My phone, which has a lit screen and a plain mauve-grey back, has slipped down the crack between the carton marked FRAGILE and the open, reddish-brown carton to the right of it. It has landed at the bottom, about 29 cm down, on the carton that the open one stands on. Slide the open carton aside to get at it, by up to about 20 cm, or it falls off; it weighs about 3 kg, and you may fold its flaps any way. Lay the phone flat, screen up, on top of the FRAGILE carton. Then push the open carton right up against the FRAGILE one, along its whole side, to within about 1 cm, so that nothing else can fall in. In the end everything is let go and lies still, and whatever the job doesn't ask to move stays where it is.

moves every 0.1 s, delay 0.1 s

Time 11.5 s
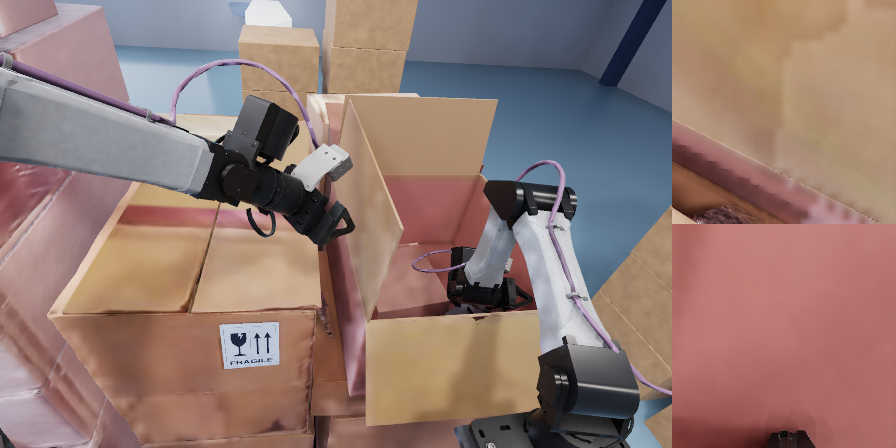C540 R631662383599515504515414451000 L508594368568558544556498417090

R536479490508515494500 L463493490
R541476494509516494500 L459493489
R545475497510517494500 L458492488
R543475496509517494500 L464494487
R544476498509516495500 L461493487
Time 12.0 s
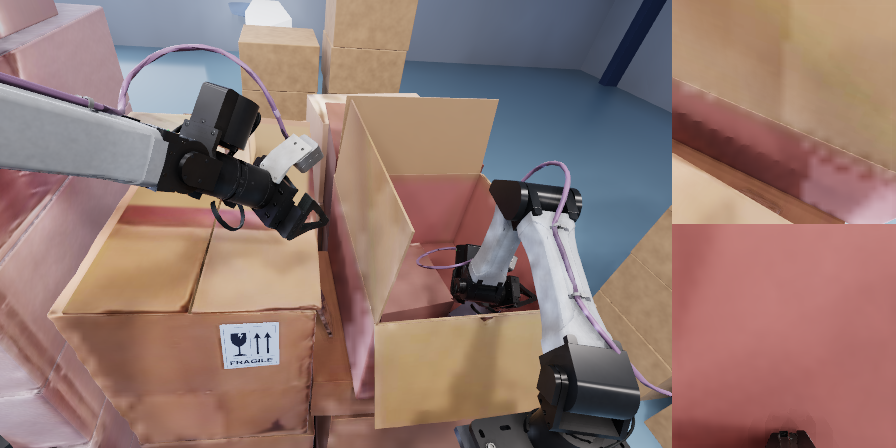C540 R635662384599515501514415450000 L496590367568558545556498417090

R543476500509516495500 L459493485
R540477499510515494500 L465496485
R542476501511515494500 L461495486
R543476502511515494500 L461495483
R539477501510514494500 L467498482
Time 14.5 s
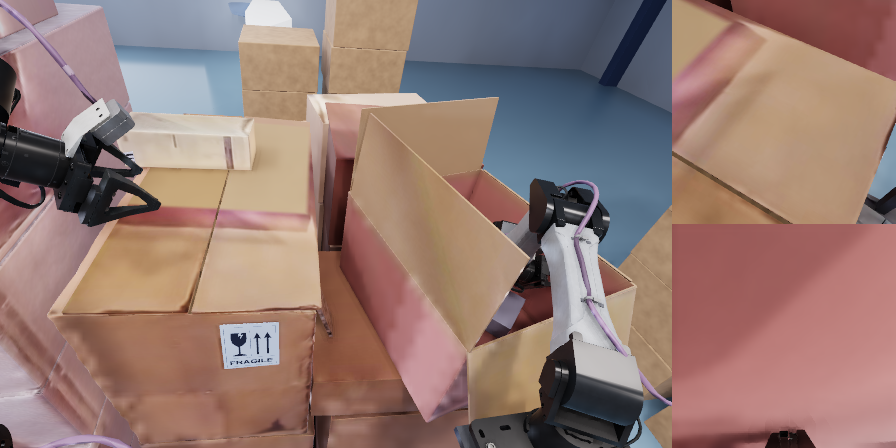C540 R658660397597517484506415447000 L441578354567558547557501418090

R537470505516509494500 L493497485498501499500
R537470505516509493500 L494497485497501498500
R537470505517509493500 L494497485497501498500
R537470505517509493500 L493496486497501498500
R537470504517509493500 L496497486497500498500
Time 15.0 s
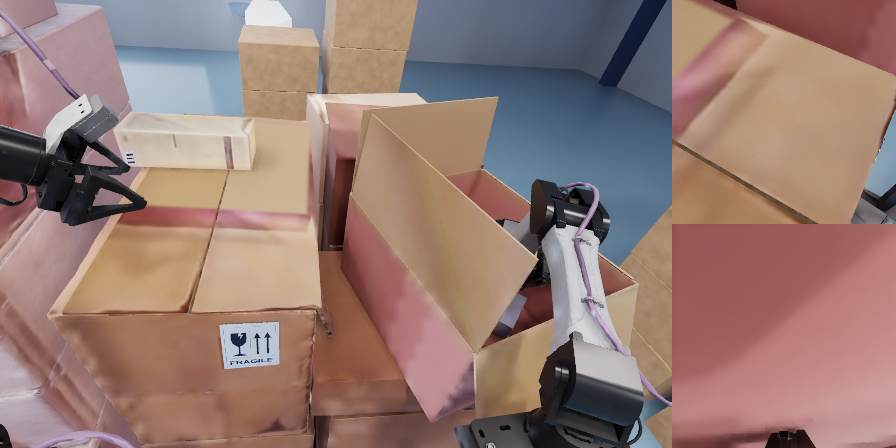C540 R660660398597518484507415448000 L438576353567557547556502417090

R536470504517509493500 L498499487497500498500
R535470503517508493500 L501499487497500498500
R534470503517508493500 L501498487497500498500
R534470502517508493500 L502497486497500499500
R500500500500500500500 L500500500500500500500
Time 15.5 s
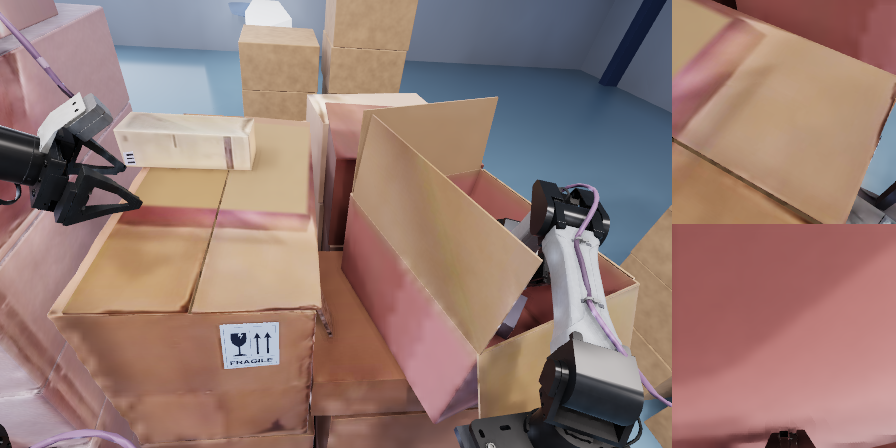C540 R660660399597518483507415448000 L437576352567558546556501417090

L500500500
R502499499
R503499499 L499500497
R503499499 L499500495
R503499499 L499501495
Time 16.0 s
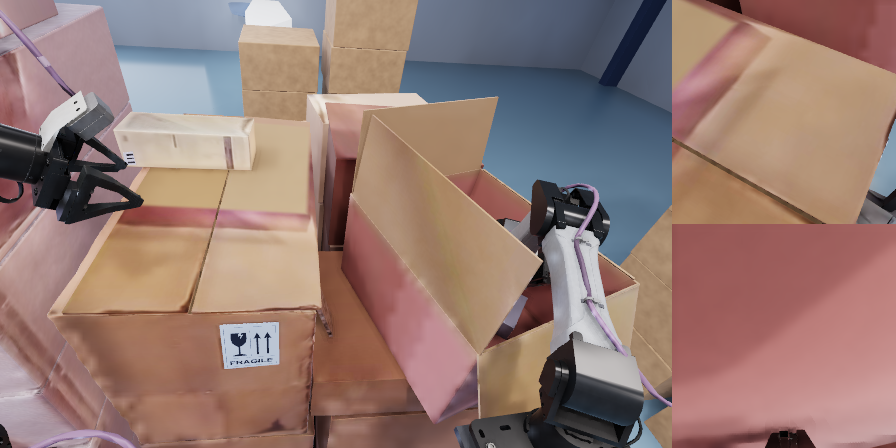C540 R660660398597518483507415448000 L437575353567557548556504417090

R503499499 L499501495497499499500
R503499499 L499501495497499499500
R503499499 L499501495
R503499499 L499501495497499499500
R503499499 L499501495497499499500
R503499499 L500501495
R503499499 L500500496
R503499499 L500500497
R503499499 L500499498
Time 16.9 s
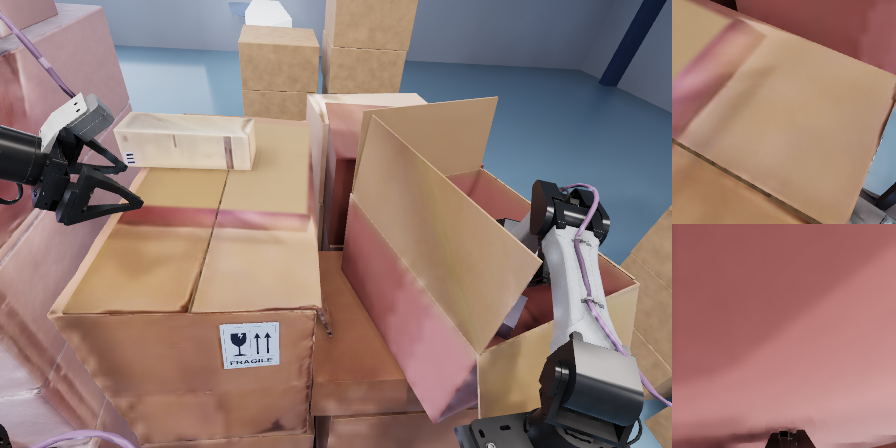C540 R660660399597518483507415448000 L438576352567557546556502417090

R503499499 L499499498
R503499499
R503499499
R503499499
R503499499
R503499499
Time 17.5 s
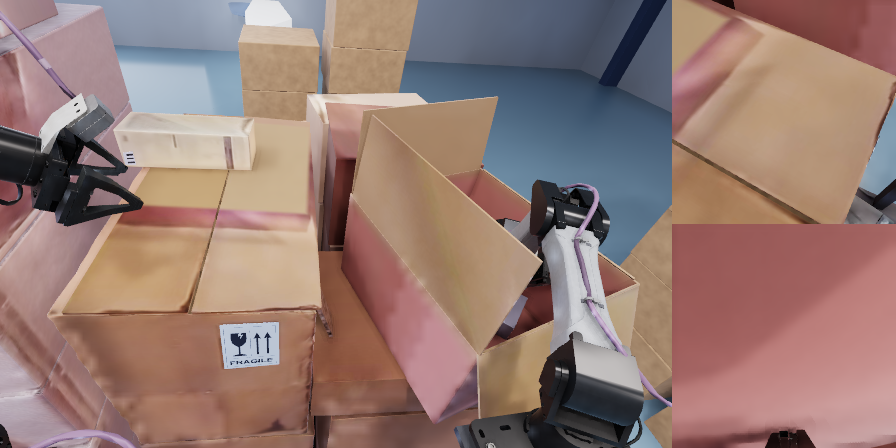C540 R660660399597518483507415448000 L438576352568558546556501417090

R503499499
R503499499
R503499499
R503499499
R502499500
R493478493504499505500
R483458486508497510500
R472439482510497515500
